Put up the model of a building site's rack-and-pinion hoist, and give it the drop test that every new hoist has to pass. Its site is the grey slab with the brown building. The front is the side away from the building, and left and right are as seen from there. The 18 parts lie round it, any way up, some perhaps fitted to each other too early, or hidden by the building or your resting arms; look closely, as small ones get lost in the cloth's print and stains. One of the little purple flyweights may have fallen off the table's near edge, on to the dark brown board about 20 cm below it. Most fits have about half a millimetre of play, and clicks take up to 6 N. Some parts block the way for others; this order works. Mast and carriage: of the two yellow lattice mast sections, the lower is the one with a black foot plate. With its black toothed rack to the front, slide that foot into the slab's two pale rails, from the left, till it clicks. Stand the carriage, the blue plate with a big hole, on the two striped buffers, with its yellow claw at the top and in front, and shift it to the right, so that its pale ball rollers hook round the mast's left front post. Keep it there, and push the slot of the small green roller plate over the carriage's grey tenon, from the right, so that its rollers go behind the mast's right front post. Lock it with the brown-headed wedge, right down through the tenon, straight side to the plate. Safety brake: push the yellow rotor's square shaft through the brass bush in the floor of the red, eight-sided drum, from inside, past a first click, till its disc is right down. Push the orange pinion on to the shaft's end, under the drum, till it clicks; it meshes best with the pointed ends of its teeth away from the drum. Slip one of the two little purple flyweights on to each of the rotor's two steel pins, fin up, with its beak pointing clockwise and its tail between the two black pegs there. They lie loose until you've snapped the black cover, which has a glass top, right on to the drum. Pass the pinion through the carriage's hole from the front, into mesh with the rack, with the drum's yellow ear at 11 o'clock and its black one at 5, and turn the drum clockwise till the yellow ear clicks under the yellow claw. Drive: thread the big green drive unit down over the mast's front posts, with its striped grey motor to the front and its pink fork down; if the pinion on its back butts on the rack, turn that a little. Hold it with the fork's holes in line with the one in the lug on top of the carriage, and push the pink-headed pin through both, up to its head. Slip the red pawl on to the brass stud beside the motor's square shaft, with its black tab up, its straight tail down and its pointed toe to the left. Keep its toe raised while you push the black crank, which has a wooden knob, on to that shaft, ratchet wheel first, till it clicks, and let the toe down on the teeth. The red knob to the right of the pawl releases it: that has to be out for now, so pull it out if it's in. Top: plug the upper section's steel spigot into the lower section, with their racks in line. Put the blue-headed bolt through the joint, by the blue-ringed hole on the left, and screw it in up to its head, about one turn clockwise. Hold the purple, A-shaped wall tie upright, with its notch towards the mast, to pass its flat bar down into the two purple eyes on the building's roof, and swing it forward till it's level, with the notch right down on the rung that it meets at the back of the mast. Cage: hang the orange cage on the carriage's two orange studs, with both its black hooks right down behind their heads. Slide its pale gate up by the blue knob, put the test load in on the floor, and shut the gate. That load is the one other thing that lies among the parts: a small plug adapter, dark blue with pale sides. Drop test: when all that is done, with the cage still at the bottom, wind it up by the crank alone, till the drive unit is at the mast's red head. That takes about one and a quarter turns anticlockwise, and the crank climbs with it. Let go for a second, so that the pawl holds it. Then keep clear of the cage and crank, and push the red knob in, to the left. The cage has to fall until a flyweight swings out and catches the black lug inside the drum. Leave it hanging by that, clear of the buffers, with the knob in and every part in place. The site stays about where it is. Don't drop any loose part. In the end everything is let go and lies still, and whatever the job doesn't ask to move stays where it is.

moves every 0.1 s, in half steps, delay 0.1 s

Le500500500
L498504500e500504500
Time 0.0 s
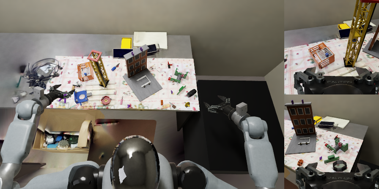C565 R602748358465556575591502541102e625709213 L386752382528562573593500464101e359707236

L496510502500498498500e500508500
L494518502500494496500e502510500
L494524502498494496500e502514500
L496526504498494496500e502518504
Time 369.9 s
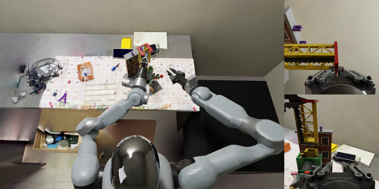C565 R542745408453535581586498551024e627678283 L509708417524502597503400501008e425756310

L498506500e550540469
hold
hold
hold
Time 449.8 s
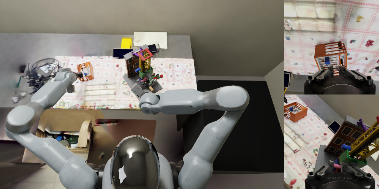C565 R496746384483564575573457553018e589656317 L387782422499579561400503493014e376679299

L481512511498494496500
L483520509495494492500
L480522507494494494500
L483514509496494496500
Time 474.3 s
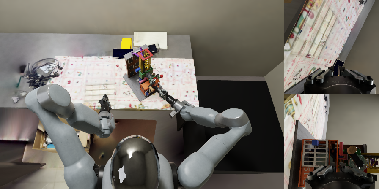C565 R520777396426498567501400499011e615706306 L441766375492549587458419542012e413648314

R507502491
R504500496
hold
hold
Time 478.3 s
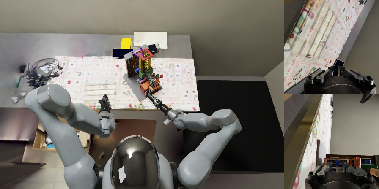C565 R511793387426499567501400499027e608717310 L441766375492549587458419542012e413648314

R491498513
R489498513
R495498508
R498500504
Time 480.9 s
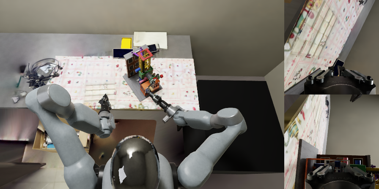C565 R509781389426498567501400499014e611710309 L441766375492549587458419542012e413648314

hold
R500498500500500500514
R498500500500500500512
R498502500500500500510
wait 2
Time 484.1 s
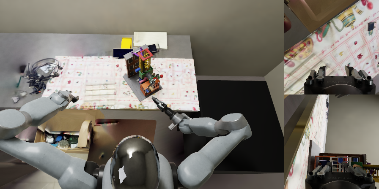C565 R518785378427495568502400495024e616711303 L381784383497584554422465552049e380651286

L427514519489490489500
L423514517489488489500
L421514517489488491500e483540511
L423514517487490491500e485546517
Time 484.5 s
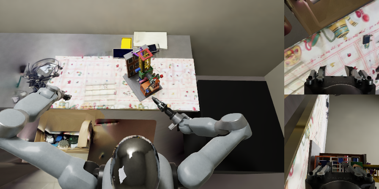C565 R518785378427495568502400495024e616711303 L368788385501589545416477549049e377657288

L421514517487490491500
L419510521489490491500
L421510519489488491500
L423508519489488493500
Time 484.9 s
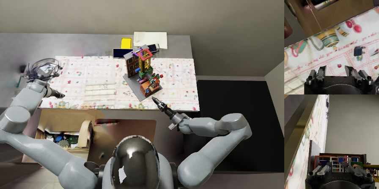C565 R518785378427495568502400495024e616711303 L354793387507593536411489545049e377666294

L449502515494494496500
L455500515496494498500
L463506510496494496500
L460506509496496496500
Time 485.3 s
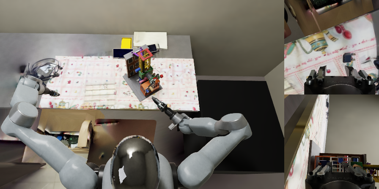C565 R518785378427495568502400495024e616711303 L344795389509595530409496541049e379674301

L468502508496496498500
L473500510498496500500
L481500509498498498500
L482502505498498498500
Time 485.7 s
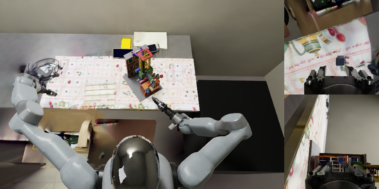C565 R518785378427495568502400495024e616711303 L339796390511596527408499539049e380681305

L482500507498496498500
L482500505
L482500505500498498500
L490500505
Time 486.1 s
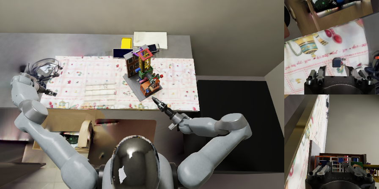C565 R518785378427495568502400495024e616711303 L336797390512596526407502538049e381686307

L494498504
hold
hold
hold
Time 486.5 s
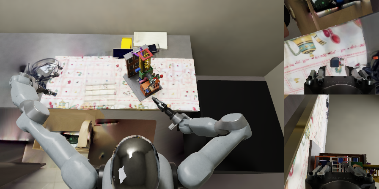C565 R518785378427495568502400495024e616711303 L335797391512596526407502537049e381689308

L502518504500498500494
L505532508500496500494
L504534506
L500520506
L498516506
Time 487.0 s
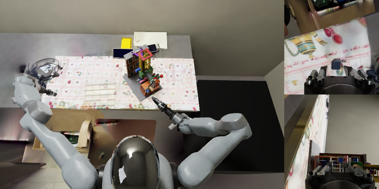C565 R518785378427495568502400495024e616711303 L336802391512596526407503536044e382693309

L498516506
L500514504
L500512506
L502512506
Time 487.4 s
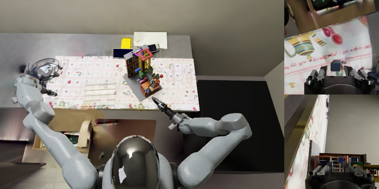C565 R518785378427495568502400495024e616711303 L336805393512596526407502535044e383697310

L504516502
L504516500
L506514496
L506514494
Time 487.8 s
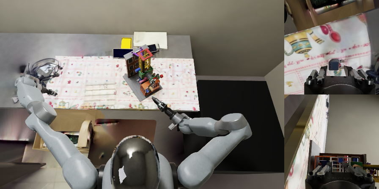C565 R518785378427495568502400495024e616711303 L335805394511595527406501535044e384699311

L508514493
L508512493
L507512491
L507512491
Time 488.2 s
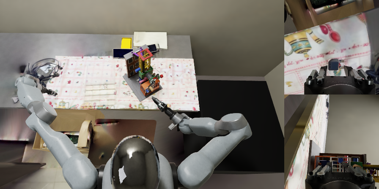C565 R518785378427495568502400495024e616711303 L335806394511595528406501535044e384699311

L507512491
L507512491
L507512491
L507512491
L507512491
L507512491
L507512491
L507512491496500500460
L507512491496500500460
L509514491496500498462
L505518488496500498467
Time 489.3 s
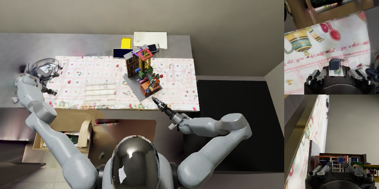C565 R518785378427495568502400495024e616711303 L335805395511595528406501535034e384699311

L505518488496500500468
L505518486496500500468
L507518486
L505518484
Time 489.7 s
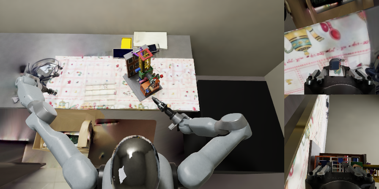C565 R518785378427495568502400495024e616711303 L335805396511595528406500535033e384699311

L505518484
L505518484
L505518484
L505518484
L505518484
L505518484
L505518484
L505518484
L505518484
L505518484
L505518484
L501504492498500500527
L500492500500500500527
L493486492498498498523
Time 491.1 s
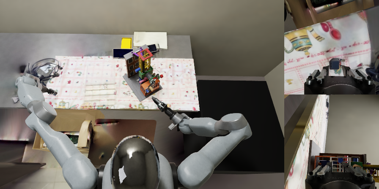C565 R518785378427495568502400495024e616711303 L336805395511595528406501535043e384698311

L483480485496496500507
L481486487
L491496493
L498504494
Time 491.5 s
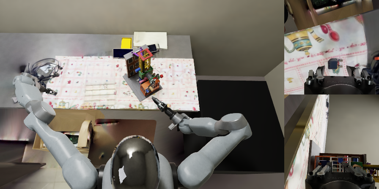C565 R518785378427495568502400495024e616711303 L334802394511596527406501533057e383697311

L498502496
L498502496
L498502496
L496502496
L496502494
L498502496
hold
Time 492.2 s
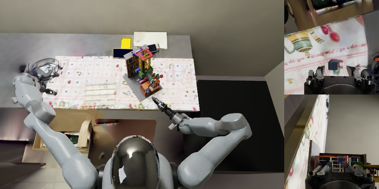C565 R518785378427495568502400495024e616711303 L334802394511596526406502533057e383697311

hold
L496500498
L496498498
hold
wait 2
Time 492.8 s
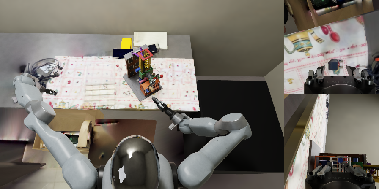C565 R518785378427495568502400495024e616711303 L334802393511596526406502533057e383697311

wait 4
L500510502
L500516506
L505516508
L505506510
L503506508502498498500
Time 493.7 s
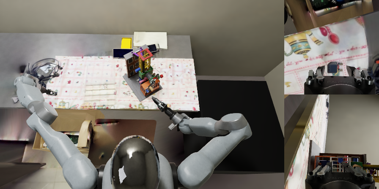C565 R518785378427495568502400495024e616711303 L334805393510596526406501533057e384701311

L505512508
L505514508
L505508510500498500500
L503504508
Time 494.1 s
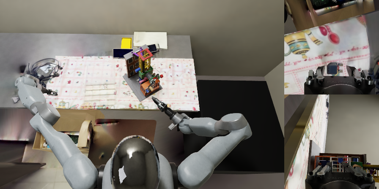C565 R518785378427495568502400495024e616711303 L334807394511596526405502532057e385705312

L502500506
L502498504e500496500
L504498504
hold
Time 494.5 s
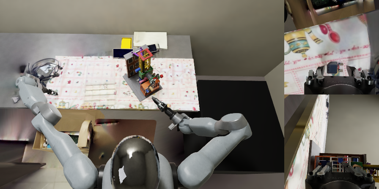C565 R518785378427495568502400495024e616711303 L334807395510596526405502532057e386707312

hold
hold
hold
L500500502500500500460
L500500500500500500460
